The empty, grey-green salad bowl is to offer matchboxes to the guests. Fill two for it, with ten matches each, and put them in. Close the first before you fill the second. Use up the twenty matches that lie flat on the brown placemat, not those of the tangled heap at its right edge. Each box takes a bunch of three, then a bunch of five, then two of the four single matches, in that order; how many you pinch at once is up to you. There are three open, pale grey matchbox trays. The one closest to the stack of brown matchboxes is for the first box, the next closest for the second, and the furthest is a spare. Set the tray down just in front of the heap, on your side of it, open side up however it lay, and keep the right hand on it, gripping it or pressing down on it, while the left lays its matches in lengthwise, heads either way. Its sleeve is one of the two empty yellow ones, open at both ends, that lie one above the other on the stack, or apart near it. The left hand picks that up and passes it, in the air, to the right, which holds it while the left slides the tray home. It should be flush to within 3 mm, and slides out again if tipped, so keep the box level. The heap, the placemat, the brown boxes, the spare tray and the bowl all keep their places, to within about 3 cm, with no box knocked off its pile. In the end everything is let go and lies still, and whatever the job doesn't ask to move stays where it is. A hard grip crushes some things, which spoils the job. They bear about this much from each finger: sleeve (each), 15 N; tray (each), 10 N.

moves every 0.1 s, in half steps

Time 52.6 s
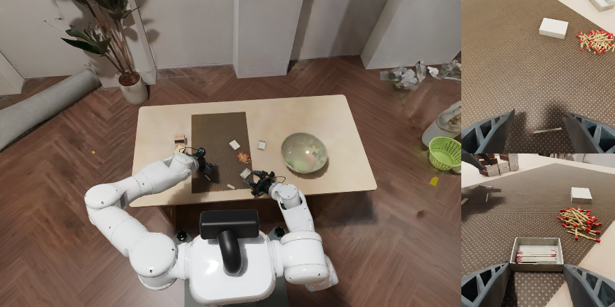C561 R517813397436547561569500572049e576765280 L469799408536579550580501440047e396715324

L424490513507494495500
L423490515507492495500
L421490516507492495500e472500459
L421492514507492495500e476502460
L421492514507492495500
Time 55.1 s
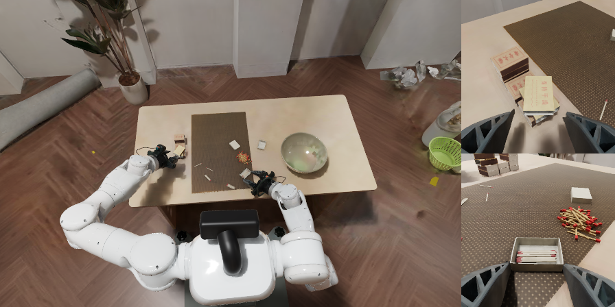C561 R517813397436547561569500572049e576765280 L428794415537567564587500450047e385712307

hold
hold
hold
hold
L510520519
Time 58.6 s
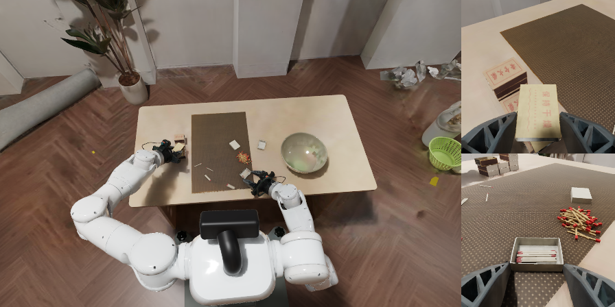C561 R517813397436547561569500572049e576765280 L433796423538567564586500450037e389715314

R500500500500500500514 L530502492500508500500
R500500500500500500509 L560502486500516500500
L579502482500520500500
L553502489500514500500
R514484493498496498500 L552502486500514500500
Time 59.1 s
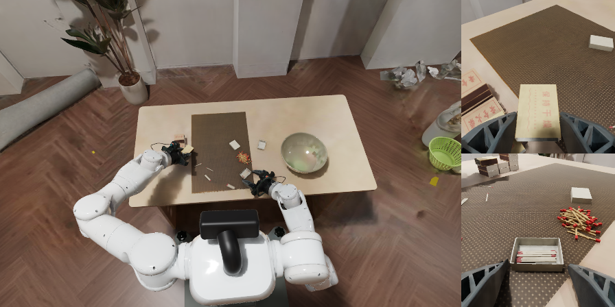C561 R517812397436547560569500573059e577765280 L445796420544567560580500440037e391716316

R526466485499492494500 L561502484500516500500
R536454483500490492500 L578502480500520500500
R523472486499494496500 L551502488500512500500
R519484498498490491495 L551502488500512500500
R516490499494482489495 L563504484500516500500
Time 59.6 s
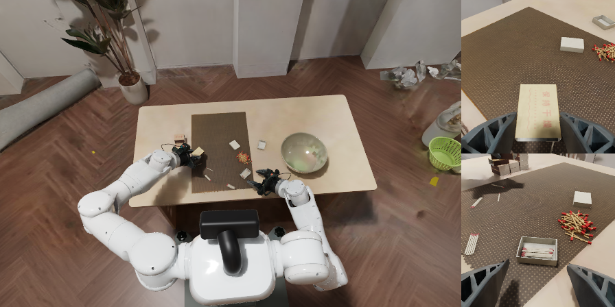C561 R522806393433552553561499579056e584762281 L459797417551567554572500431037e393717319

R525480509497480485495 L580502480500522500500e517520516
R521488508500488490495 L552502486500514500500e512518509
R519488508500488492495 L552502486498512498500
R518492502496484489500 L563506483500516500500
R525484509497482485500 L578504480500520500500
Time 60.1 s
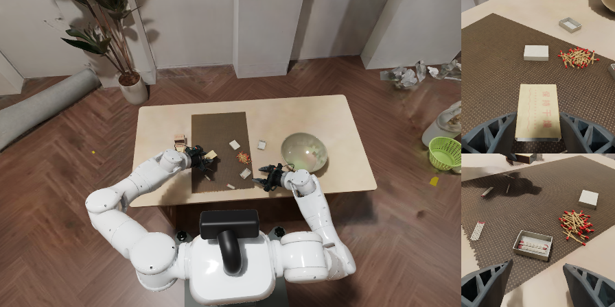C561 R527803394432560542549496587050e590757289 L474797413559567546561500421037e397720323

R516488510498488489500 L552502486500512500500
R518488510500488490500 L550500488500512500500
R520490504496482489500 L561502484500516500500
R525484509497480487500 L575502481500520500500
R518486512500488490500 L549504490500514500500
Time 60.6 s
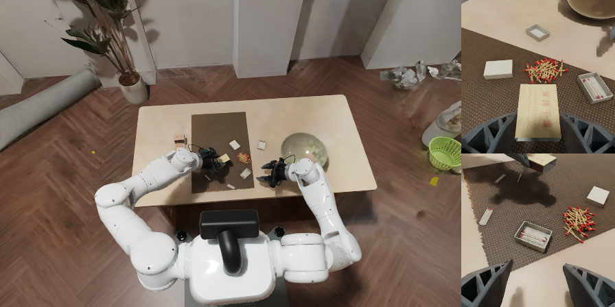C561 R531801394432567530537495593050e594752297 L488797409564567538551500414037e401721328

R516486512500490490500 L547502489500512500500e522516513
R518488504496484489500 L558504488502516502500e527518516
R525482509497480487500 L578502480500520500500
R518486512500488490500 L552502486500512500500
R518486512500488490500 L550502488500512500500
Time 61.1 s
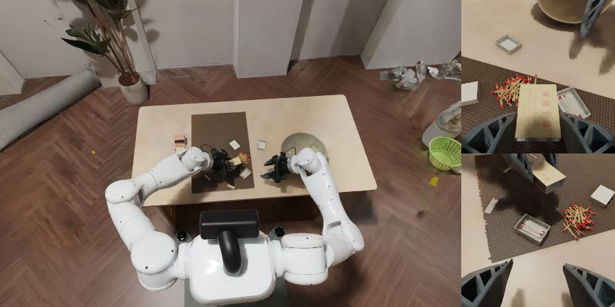C561 R535798395435574520523494597050e596747306 L502798405568567529539500408037e409724332

R520488504496484489500 L558504486500516500500
R524482511497482487500 L575502481500520500500
R516486512500488492500 L549502490500512500500
R514484511500488492500e512466531 L549502490500512500500
R520488504496484489500e513458537 L558504486502516500500
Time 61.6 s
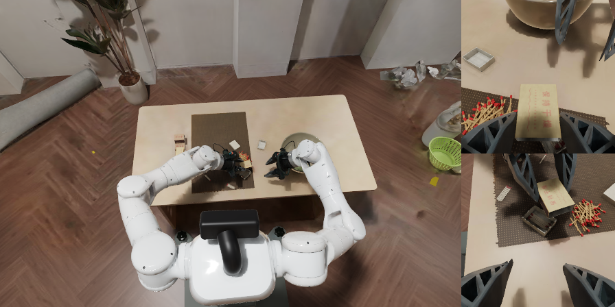C561 R538796395439579509511496599050e597742313 L514798402571567521529499404037e416725337

R526482512499482485500 L571500482502518498500
R518482512500488490500 L550500488500512500500
R512486509499490494500 L539502492500510500500
R511492504499490494500e506470522 L536502493500510500500e531512507
R509492506499492494500e510466522 L537502491500510500500e529512506
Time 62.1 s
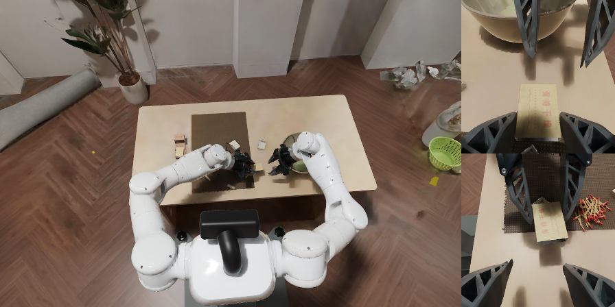C561 R542794396446584500497498600050e598735320 L528798398573567512516500401037e425726341

R515490507499494494500 L532502492500508500500
R511490508499494496500 L526502495502506500500
R505494505499494496500 L519502496
R504496503e508474512 L517502495500504500500
R504496503500496498500e512470509 L517502497
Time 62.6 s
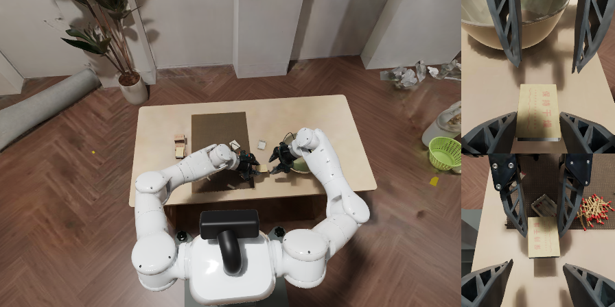C561 R543793396448585496493500600050e598731324 L533799397574567509512500401037e430727342

R513494505501496494500 L517502497500506500500
R509492506 L515500495
R506496501 L511500498
L504502499
Re503486505
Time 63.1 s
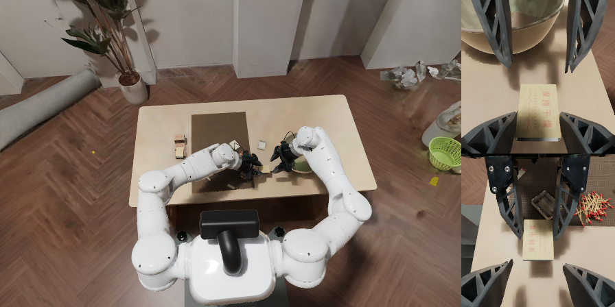C561 R544792397450586496491500600050e599728325 L536798396574567507510499400037e432727343

Re503486505
R504498503
hold
hold
hold
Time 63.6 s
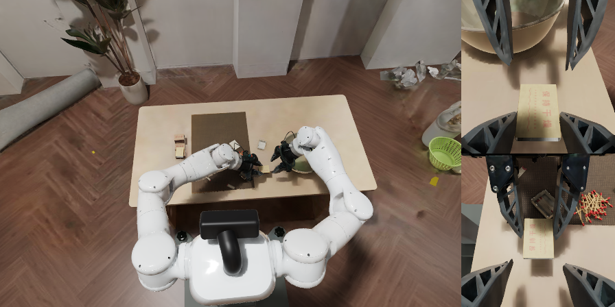C561 R545792397450587496491499600050e599727325 L536799396574567507510500400037e432727343

hold
hold
hold
hold
R492512500
R484520501500498502500
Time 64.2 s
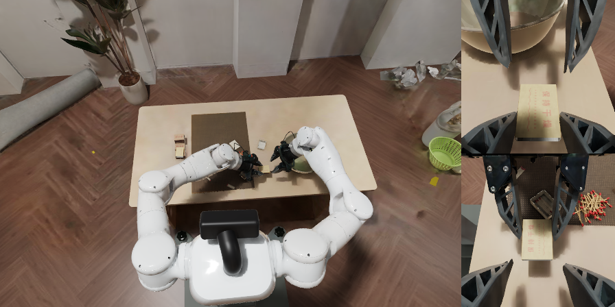C561 R544792398450586496491499600050e599727325 L536799396574567507510500400037e432727343

R480524498
R484522499
R486518499e498492508
R490512498e500486508
R498506502
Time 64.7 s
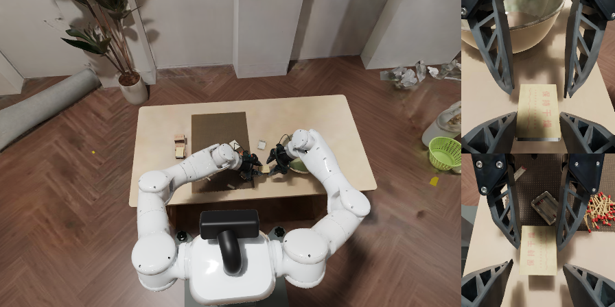C561 R540797397449586495490500600050e598727327 L536799396574567507510500400037e432727343

R497506504
R492512498
R492510498
R495510497
R496506497498500502495e501490504
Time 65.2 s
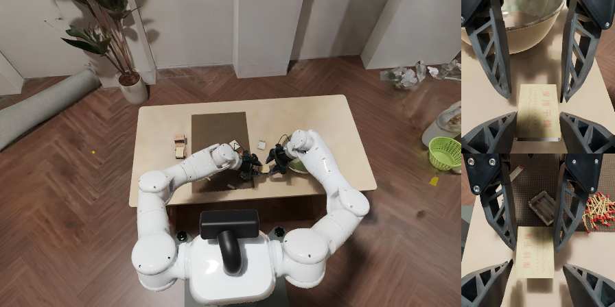C561 R539799397449586495491500600049e597727327 L536799396574567507510500400037e432727343

R498504498498500502495e501490504
R504500503500500498495
R502498502502500498495
R500500500500500500495
R500500500500500500495
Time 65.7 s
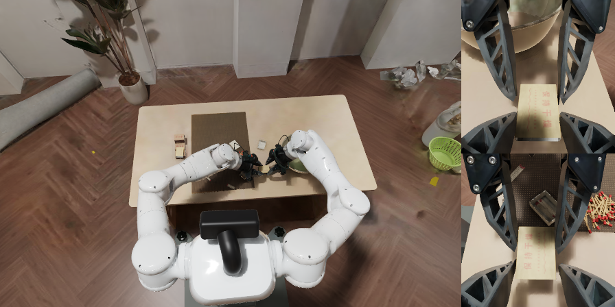C561 R539799397449586495491500600040e598726327 L536799396574567507510500400037e432727343

R500500500500500500495
R498500500500500500495
R498500500500500500495
R500500500500500500495
hold
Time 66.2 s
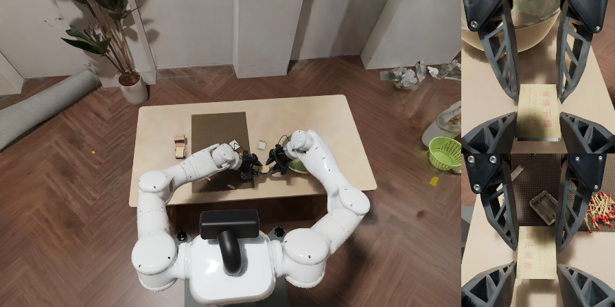C561 R539799397449586495491500600036e598726327 L536799396574567507510500400037e432727343

hold
R500500500500500500508
hold
hold
hold
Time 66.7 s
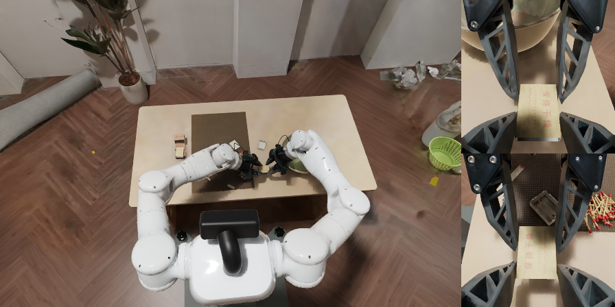C561 R539799397449586495491500600036e598726327 L536799396574567507510500400037e432727343

L500498500500500500514
L500498500500500500511
L500500500500500500506
hold
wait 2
L474490497500492500500
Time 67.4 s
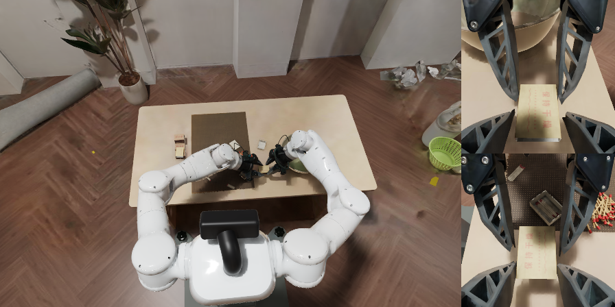C561 R539799397449586495491500600036e598726327 L536799396574567507510500400047e432727343

L446480493500484500500
L440494492500472500500
L453512488500468500500
L462522478498468500500
L459520483498466500500
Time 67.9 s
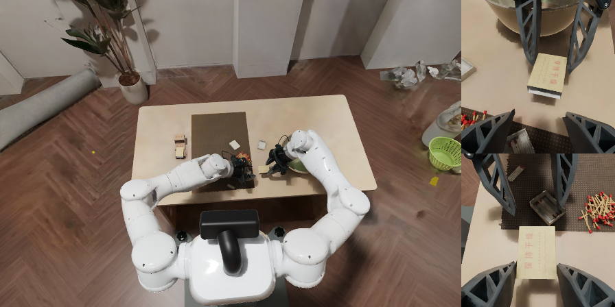C561 R539799397449586495491500600036e598726327 L524799395570567525533501406047e417730336

Re504486503 L459520483498466498500
Re503486505 L459522483498468498500
R504498501 L475516484498482500500
L478514487498484500500e488526471
L475512495498478500500e488528469
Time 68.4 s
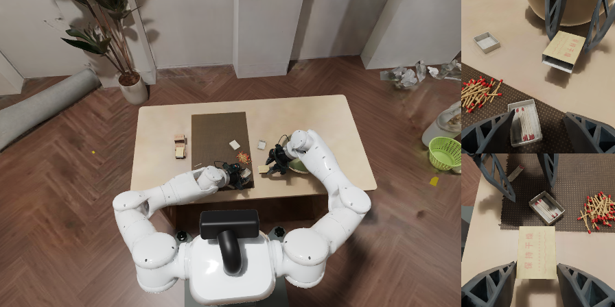C561 R539799397449586495491500600036e598725328 L515802393562567542556501417047e411736327

L472518488498478500500
L486510491498488500500
L487508493498490500500
L484506499500488500500
Re503488505 L485508495500488500500
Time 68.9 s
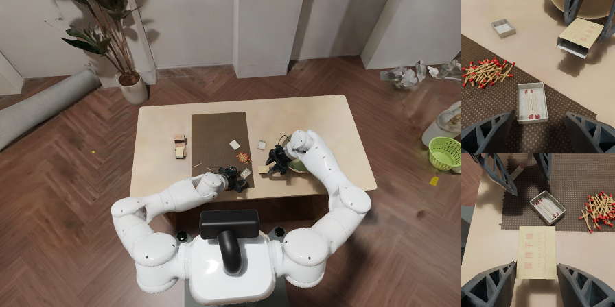C561 R539799397449586495491500600036e598724328 L511805391556567549566500425047e409739322

Re503486505 L485506495500488500500
R504498503 L485506495498490500500
L485508495498490500500
L490504498500492500500
L496502497
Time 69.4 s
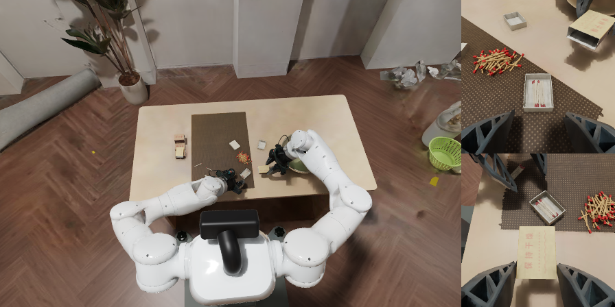C561 R539799397449586495490500600036e598723328 L508806390552567553571500430047e408741320

hold
hold
hold
L511518515
L523532525
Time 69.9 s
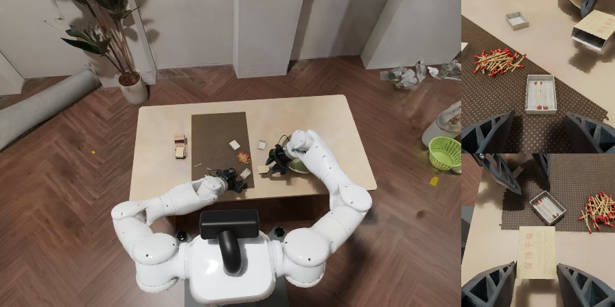C561 R539799397449586495491500600036e598723328 L509808392551567553572500431047e410742320

L528534524
L519524516
L514516513
L511510508
L507506506
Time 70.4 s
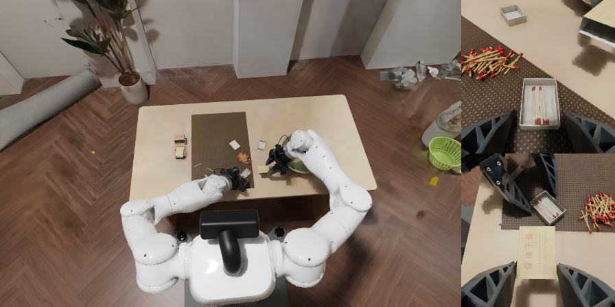C561 R539799397449586495491500600036e598723328 L513813396551567553572500431047e415744323

L504502503500502500495
L504500501500502500495
L502500500502500500495
L502500500502500500495
L502502498500500500495
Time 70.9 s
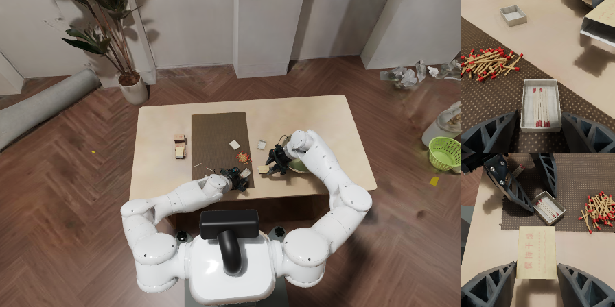C561 R539799397449586495491500600036e598723328 L513813396552567554572500430040e416744323

L502500498500500500495
L500500500500500500495
L500502500500500500495
L500502500500500500495
hold
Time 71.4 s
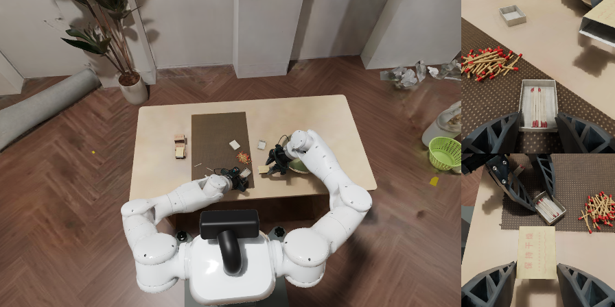C561 R539799397449586495491500600036e598723328 L513813396552567553572500430032e416744323

hold
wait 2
L500476500500500500495
L500452500500500500495
L499458504502500500495
L497482505502500500508
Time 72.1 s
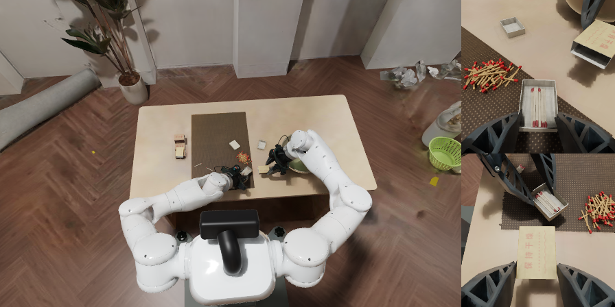C561 R539799397449586495491500600036e598723328 L514807396552567553571500430032e414743324

L495498503
L495498503
L498498502
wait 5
L504490499501512496500
L507480497504526491500
L504476503506530491500
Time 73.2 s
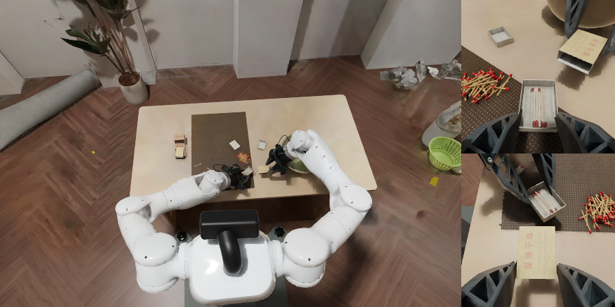C561 R539799397449586495491500600036e598723328 L516804395561564547562498422032e412740324

L502480502506530493500
L505482503508530491500
L504490503508530491500
L504496501506530493500
L504496501506530493500
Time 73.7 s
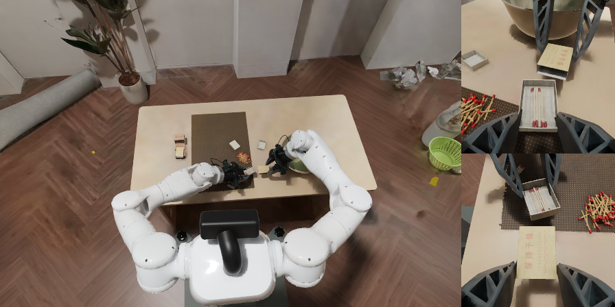C561 R539799397449586495491500600036e598723328 L517800394577556530538498407032e411735327

L508496500506532491500
L510498500506532493500
L505500503503518496500
L503500505e506506499
Le501508494
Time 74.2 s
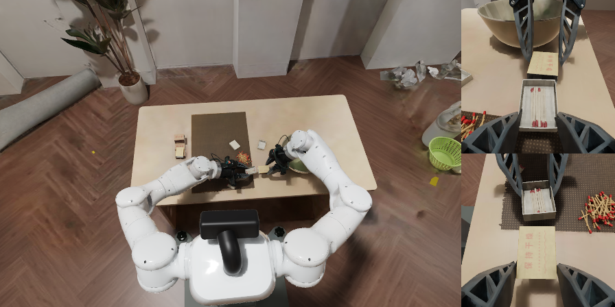C561 R539799397449586495491500600036e598723328 L519799394584551519522500402032e413734330

L503502496
L501504496
L501504496
L503502496
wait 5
L506502499500498498500
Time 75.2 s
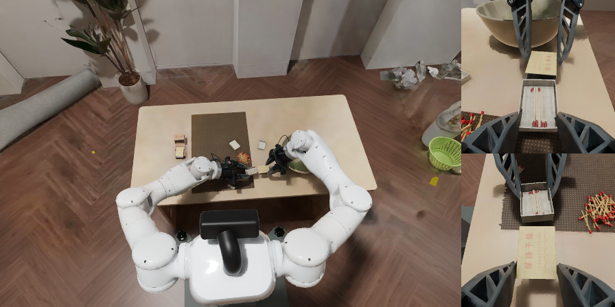C561 R539799397449586495491500600036e598723328 L519800394584551518522500402032e414735330

L512506501501496494500
L514504501501498494500
L512502502
L508500502
L505502497
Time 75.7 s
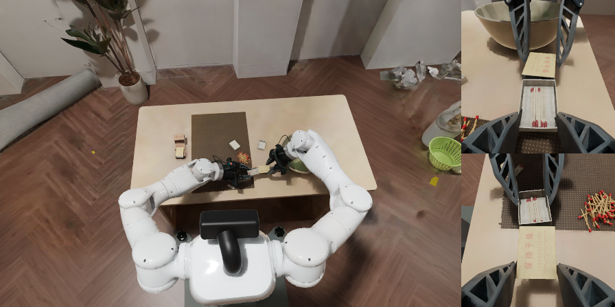C561 R540799397449586495491500600036e599723328 L521801394585549519522499403032e415736330

L507502497500500502500
L508498500499500504500
L510492502500504510500
L509488504499508514500
L511484506499510516500
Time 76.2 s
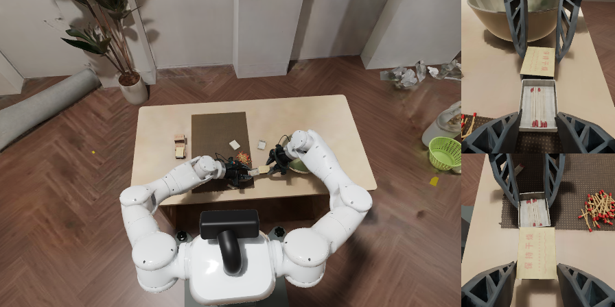C561 R540799397449586495491500600037e599723328 L522802394580557516520499402032e417734332

L512482509499512516500
L511484506500508508500
L511486504
L508492502
L508492500
L508492500
L508492500
L508494500
L506494499
L506494499
L506494499
L504496499
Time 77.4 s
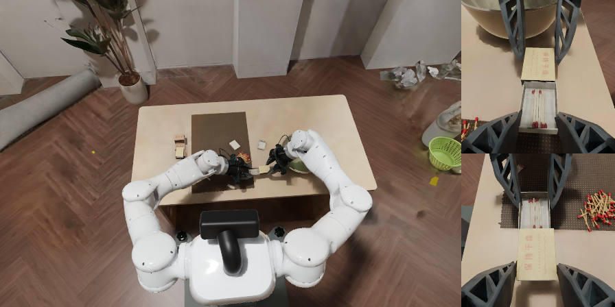C561 R540799397449586496491500600037e599723328 L523800395577562512516500401032e419731335

L504496499
L504496499
L504496501
L504498501
L502498500
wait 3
L494498499500500498500
L488500498501498496500
L484502499
R500502500497502514500 L484506499501492486500
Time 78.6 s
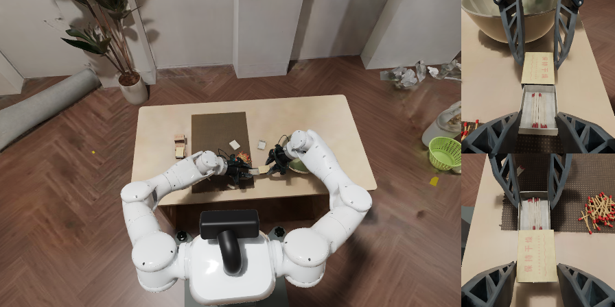C561 R539798397447585495491500600037e598723328 L522799394580558514517500401032e417732334

R504504499493506525500 L486508499503488474500
R505508497492506517500 L484516497502484472500
R504508499 L482518498501484474500
L482518500499490485500
R508500502 L482518500
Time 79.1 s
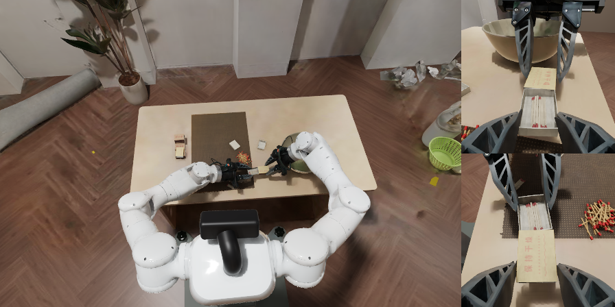C561 R538799397439579493493502600037e598725328 L522798394589539522525498403032e414739327

R510500502 L483514503
R508500502 L485514501
R506500501 L485514501
R504500501 L485512501
L490510500
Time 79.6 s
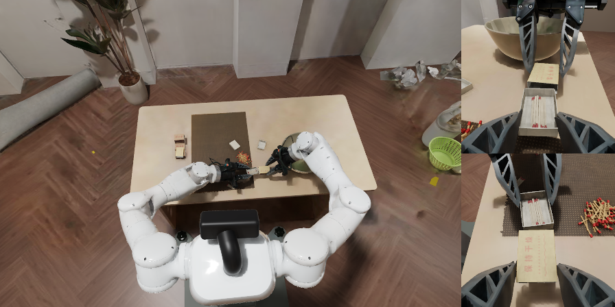C561 R539799397439579494493502600037e598725328 L521799394589540523526498403032e414739327

L494508499
L496504499
L498504500
hold
hold
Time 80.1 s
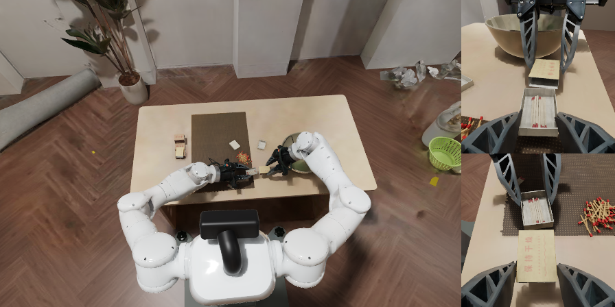C561 R539799397439579494493502600037e598725328 L520800394588541523526498403032e414739327

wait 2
L485514501502498502500
L473530504502496502500
L462540506500494502500
L462540504500494502500
L475536503
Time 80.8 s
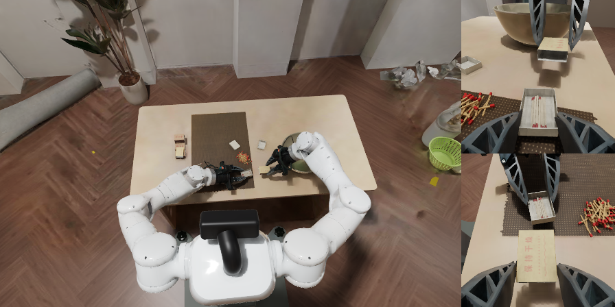C561 R539799397439579494493502600037e598725328 L514807395587542526529499404032e413740325

L487536501
L498526500
L502516498
L502506500500498500514
L504500499500500500512
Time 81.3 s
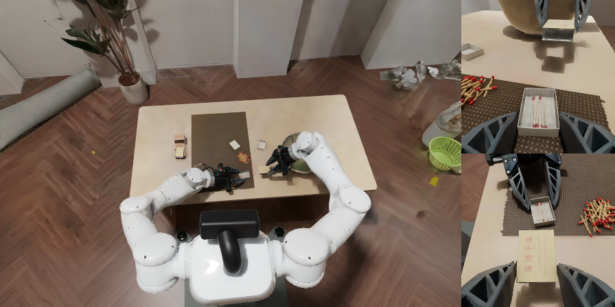C561 R539799397439579494493502600037e598725328 L512812395587542527530499405040e415742325

L504498499500500500506
hold
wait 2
L494494499498502512500
L488490498494502521500
L485480501495504523500
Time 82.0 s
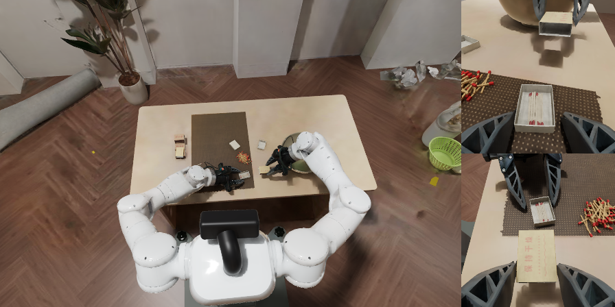C561 R539799397439579494493502600037e598725328 L511812394582552524529498404043e413739326

L486482499495504525500
L486482499495504525500
L485482501497504526500
L491486502499502514500
L497490504e498502498
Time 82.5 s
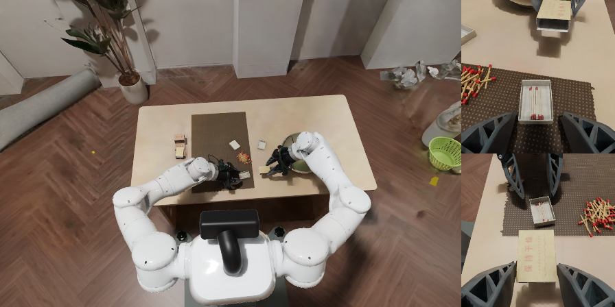C561 R539799397439579494493502600037e598725328 L509809394572567520526500404043e411733330

L496500501
hold
hold
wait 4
L505510503
L509518506
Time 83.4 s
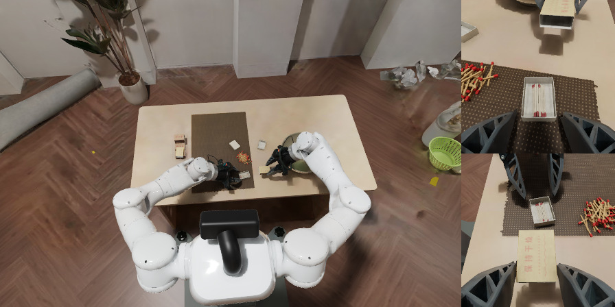C561 R539799397439579494493502600037e598725328 L508810394572567520527500404043e412734329

L515518505
L518518504
L514512501
L510508500
L504504501500502500495
